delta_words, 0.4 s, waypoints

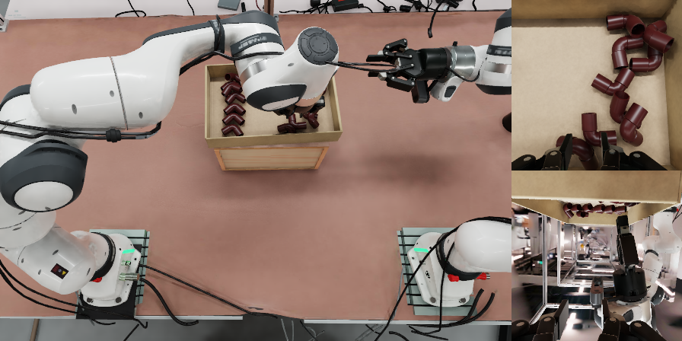R 276 645 488, -100 -1 -2, 2 3 -100, 40. L 90 761 420, -1 98 19, 100 0 5, 35. Camera 1047, -2 95 32, 100 2 0

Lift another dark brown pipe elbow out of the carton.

R left 1 down 1 near 2 tipnear 49 tipright 1 open 1 L up 10 away 3 ccw 1 close 1
